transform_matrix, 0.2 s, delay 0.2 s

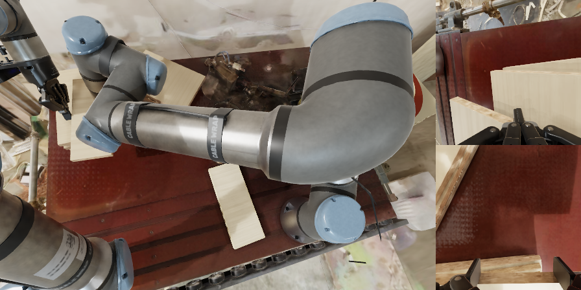R 461 182 119, 0 16 -99, -100 4 1, 88. L 469 313 137, -57 -6 -82, 82 -2 -57, 0. Camera 88 0 747, 31 -18 -93, -23 -97 11
right matrix: -0.038 -0.999 0.000 0.461 -0.987 0.037 0.155 0.182 -0.155 0.006 -0.988 0.119; gripper: 0.088
left matrix: -0.016 0.819 -0.573 0.469 0.998 -0.023 -0.061 0.313 -0.064 -0.573 -0.817 0.137; gripper: 0.000

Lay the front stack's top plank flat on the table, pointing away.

right matrix: -0.031 -1.000 0.005 0.430 -0.985 0.031 0.171 0.168 -0.171 0.000 -0.985 0.124
left matrix: -0.018 0.819 -0.573 0.438 0.997 -0.027 -0.070 0.289 -0.073 -0.573 -0.816 0.137
